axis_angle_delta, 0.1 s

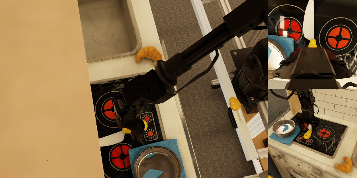R 299 55 41, 1 1 -100, 16 -99 -1, 42. Camera 333 262 700, -7 -40 -91, -99 17 0

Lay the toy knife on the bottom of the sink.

position: 0.1 0.0 -0.6; rotation: 0.14 0.75 -0.64 0.2
